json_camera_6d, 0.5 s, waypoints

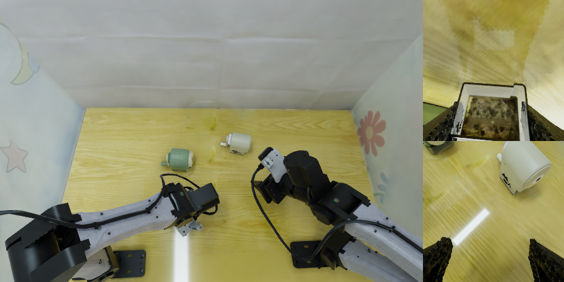R 149 97 737, -46 -11 88, 71 -64 29, 75. L -130 175 775, -30 3 95, -77 59 -26, 56. Camera 807, 0 -41 -91
{"right": {"position": [0.149, 0.097, 0.737], "rotation": [-0.529, -0.760, -0.378, 0.710, -0.640, 0.293], "gripper": 0.075}, "left": {"position": [-0.130, 0.175, 0.775], "rotation": [0.567, 0.810, 0.151, -0.769, 0.586, -0.256], "gripper": 0.056}}

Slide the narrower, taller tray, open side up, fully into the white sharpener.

{"right": {"position": [0.149, 0.097, 0.737], "rotation": [-0.529, -0.760, -0.378, 0.710, -0.640, 0.293], "gripper": 0.076}, "left": {"position": [-0.130, 0.164, 0.731], "rotation": [0.713, 0.700, -0.040, -0.676, 0.671, -0.303], "gripper": 0.015}}
